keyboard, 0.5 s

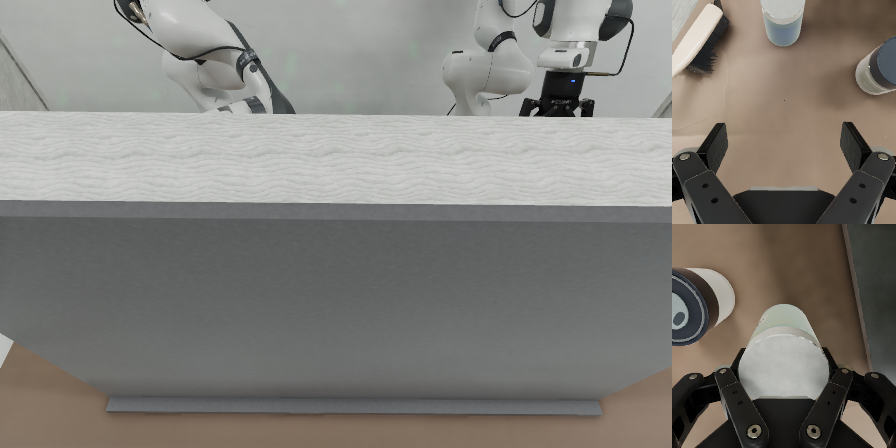R -151 743 484, 0 100 0, -36 0 -93, 77. L 483 606 680, 0 88 -47, -100 0 1, 88. Camera 879, 1 80 60, 100 -1 0

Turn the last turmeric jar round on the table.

R> f1 x40
